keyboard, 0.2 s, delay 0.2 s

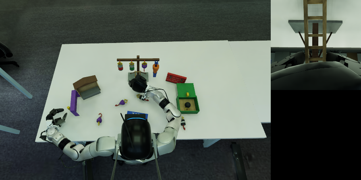R 2 888 561, 0 56 83, -100 1 0, 37, tips -30 64 129, -30 108 124, -56 44 53. L -452 914 347, 68 6 73, -74 2 68, 29, tips 24 64 122, 29 104 124, 53 41 49. Camera 995, -2 88 48, 100 2 0

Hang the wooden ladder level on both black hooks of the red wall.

R> r1 s3 x12 L> z5
